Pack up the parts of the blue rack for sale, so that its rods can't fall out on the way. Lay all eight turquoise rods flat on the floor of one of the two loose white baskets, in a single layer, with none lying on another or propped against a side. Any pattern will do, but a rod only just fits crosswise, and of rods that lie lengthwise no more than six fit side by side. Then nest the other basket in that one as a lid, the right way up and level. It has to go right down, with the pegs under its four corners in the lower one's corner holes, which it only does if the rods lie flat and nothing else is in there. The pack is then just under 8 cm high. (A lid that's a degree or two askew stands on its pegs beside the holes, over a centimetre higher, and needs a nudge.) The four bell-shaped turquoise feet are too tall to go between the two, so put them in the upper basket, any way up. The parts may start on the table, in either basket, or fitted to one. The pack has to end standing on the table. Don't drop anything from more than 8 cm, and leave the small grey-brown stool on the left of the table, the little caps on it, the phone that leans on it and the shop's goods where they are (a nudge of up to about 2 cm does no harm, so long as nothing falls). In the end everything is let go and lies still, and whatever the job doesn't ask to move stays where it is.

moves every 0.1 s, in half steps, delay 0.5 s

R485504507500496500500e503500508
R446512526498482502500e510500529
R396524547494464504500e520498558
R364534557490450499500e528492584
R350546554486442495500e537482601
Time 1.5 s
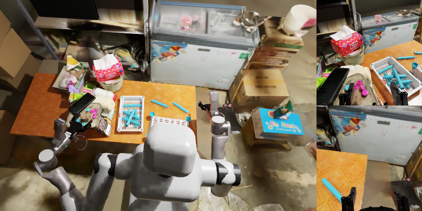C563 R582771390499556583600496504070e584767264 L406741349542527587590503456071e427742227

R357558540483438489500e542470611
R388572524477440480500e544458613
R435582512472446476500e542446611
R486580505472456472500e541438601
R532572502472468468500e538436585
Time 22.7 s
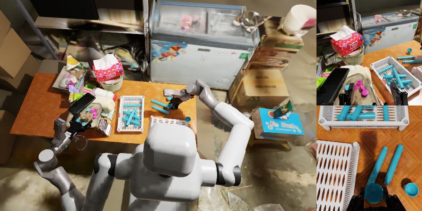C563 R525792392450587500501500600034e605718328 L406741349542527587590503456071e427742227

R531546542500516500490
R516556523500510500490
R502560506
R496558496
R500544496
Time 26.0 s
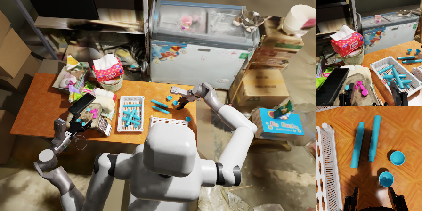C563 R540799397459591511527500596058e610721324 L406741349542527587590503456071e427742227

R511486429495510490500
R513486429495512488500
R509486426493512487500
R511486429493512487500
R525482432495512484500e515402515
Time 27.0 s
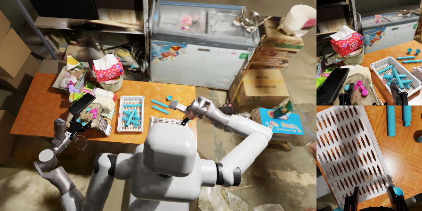C563 R545793360483598507549502587058e623712315 L406741349542527587590503456071e427742227

R508500468496506494500e493452512
R508508474496504494500e487450517
R509506483498502494500
R505504484
R503506484500502498500e489472509
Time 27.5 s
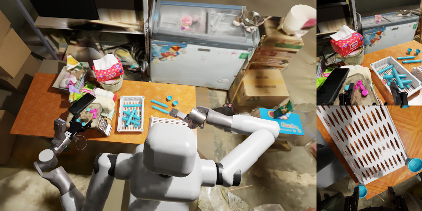C563 R550789345494600503557501582058e624701315 L406741349542527587590503456071e427742227

R503506486498502496500e485466513
R507504488
R503504490500502498500
R503504488e489480507
R503502492e489480507
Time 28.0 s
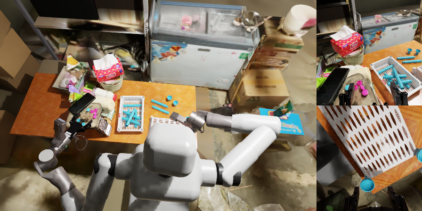C563 R551791338497600501561501579058e623694317 L406741349542527587590503456071e427742227

hold
hold
hold
hold
R502510498
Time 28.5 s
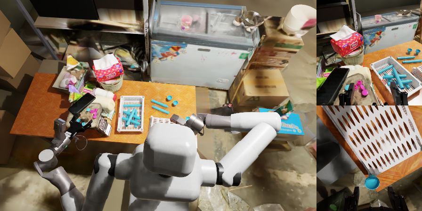C563 R551792335499600500562501578058e621690319 L406741349542527587590503456071e427742227

R504522494500500498500
R503544490e489518515
R502558496
R504542494
R503524492
R500518498
R500514498498500500465
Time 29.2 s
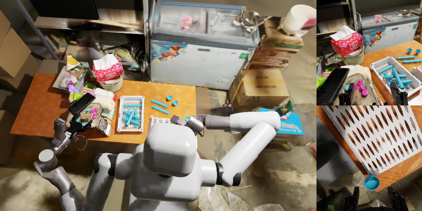C563 R552795335499600501562500579058e620690320 L406741349542527587590503456071e427742227

R502506498498500500465
R502502500500500500477
R502502500500500500488
R502502500500500500488
R502502500498502500488
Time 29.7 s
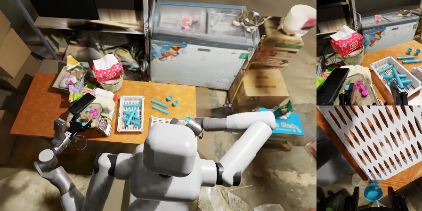C563 R552803334500600500562500579052e618694322 L406741349542527587590503456071e427742227

R502492498
R502482500
R500456502
R498436504
R497456508
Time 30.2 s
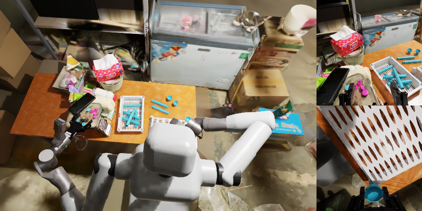C563 R552803334500600500562500579035e618694322 L406741349542527587590503456071e427742227

R497484510
R500496502
hold
R499496514502498500490
R498496528502496500490
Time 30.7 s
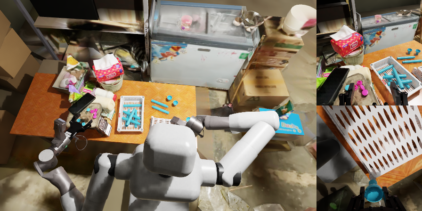C563 R552795334500600499562501578035e620690320 L406741349542527587590503456071e427742227

R496496554502494500490
R493496570500492500490e470482524
R494498564e468476526
R499496566502494498490
R497496570502492498490
R493494576502492498490e460480525
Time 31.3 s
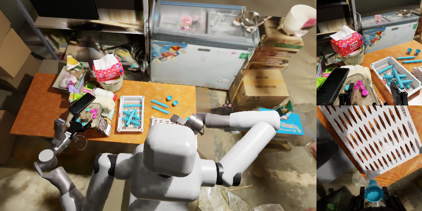C563 R552794339500600500560501580035e618688321 L406741349542527587590503456071e427742227

R493496574500492500490e454472529
R496494580502492498490
R499494578502494498490
R495496576502492500490
R495498576502492500490
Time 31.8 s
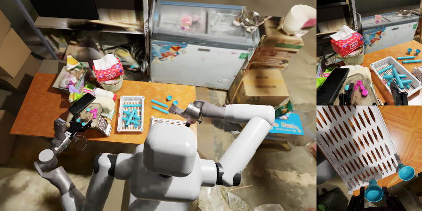C563 R551793354500600499555501583035e613686326 L406741349542527587590503456071e427742227

R495498574500494498490
R495498574500492498490
R495498576502492500490
R497500574502492500490
R498524562502494498490
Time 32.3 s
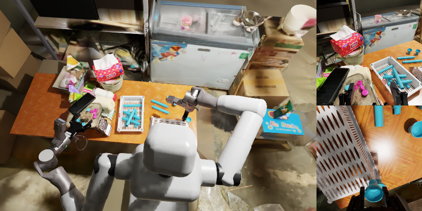C563 R549792372499600499548501588035e602682332 L406741349542527587590503456071e427742227

R496548552500496498490e467560520
R497554538498496498490e475568516
R493558518
R492558503
R494554498
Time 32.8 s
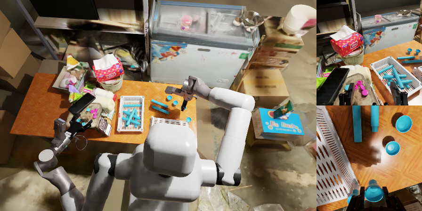C563 R548792391499600500542501591035e590683337 L406741349542527587590503456071e427742227

R496538498e502540500
R498524500e506532498
R494518498
R500510500500500502514
R500504500500500502512
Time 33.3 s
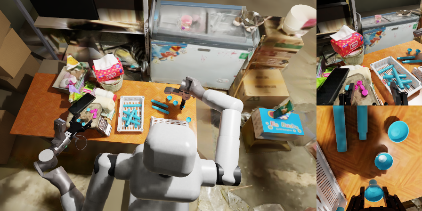C563 R548805397500600499540500591035e584696340 L406741349542527587590503456071e427742227

R500502500500500500508
hold
hold
hold
R498494500
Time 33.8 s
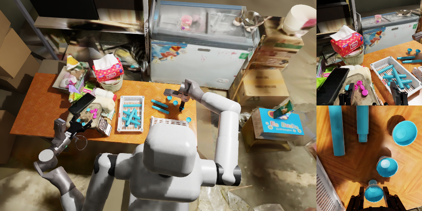C563 R548810397500600499540501592045e584701340 L406741349542527587590503456071e427742227

R498488500
R498470502500500500513
R500456502500500500513
R500468504502500502508
R500488502
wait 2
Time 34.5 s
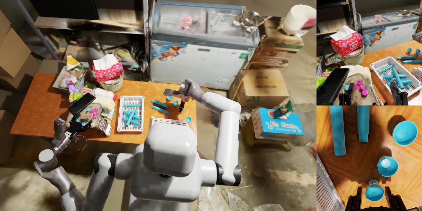C563 R548809397501600499540501592048e585701340 L406741349542527587590503456071e427742227

hold
R500488496
R502476494500498502500
R512466475503488508500
R521462453505480512500
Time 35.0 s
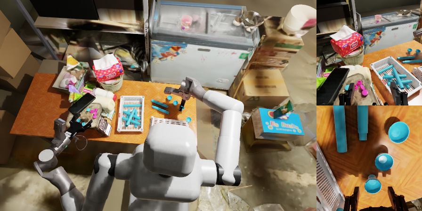C563 R548804397500600500540500592058e588696339 L406741349542527587590503456071e427742227

R530462442505478514500
R530462442505476516500
R523474457503484512500
R521478461501488510500e557494462
R519478461503484510500e555498460
R516480465501488510500
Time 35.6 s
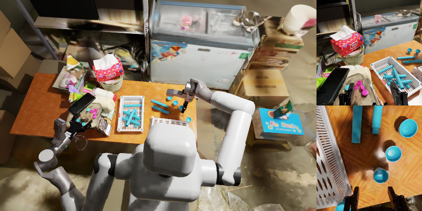C563 R550798390493600501530501595058e597691335 L406741349542527587590503456071e427742227

R512482473501490508500
R509490485502494504500
R509502485500494502500
R507508482500494504500
R507508482500494504500e519518483
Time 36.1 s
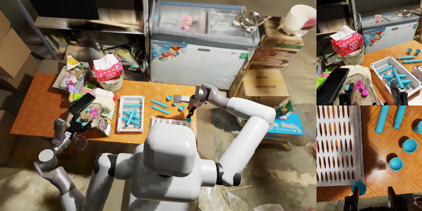C563 R555792379482598502515500599058e613687325 L406741349542527587590503456071e427742227

R507508486e519518485
R501508484500496504500
R503508484500494504500
R505508484500494504500
R505506488
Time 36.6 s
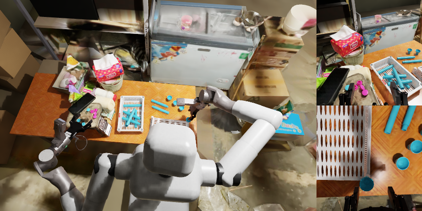C563 R557791375477597502507500600058e619686320 L406741349542527587590503456071e427742227

R502504494
R502502498
R502502498
hold
hold
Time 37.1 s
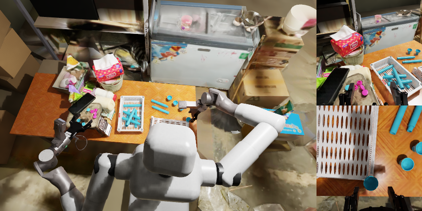C563 R558792372474597502504499600058e621688318 L406741349542527587590503456071e427742227

hold
R500514498
R500524500
R496546500
R492556499
R494542496
R498524498
R498516502e500518502
R498510502500500500464e500516500
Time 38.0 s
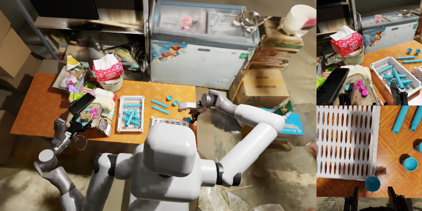C563 R558796372474597502504499600058e621690319 L406741349542527587590503456071e427742227

R498504500498502500464
R502500504500502500477
R500500502500502500489
R500500502500500500489
R500500502500500500489
